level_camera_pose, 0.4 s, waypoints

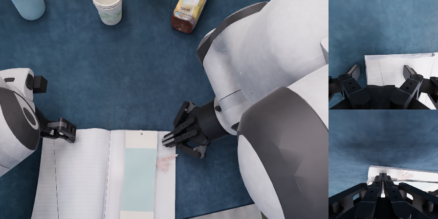R 15 854 247, -70 70 -13, 19 0 -98, 2. L -243 860 251, 22 98 0, 98 -22 -2, 80. Camera 878, 0 94 35, 100 0 0
R504713312430570487519500402002 L439715313522598500598478498080

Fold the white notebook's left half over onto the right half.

R504715312431571487519500402000 L439715312522598499598478499060
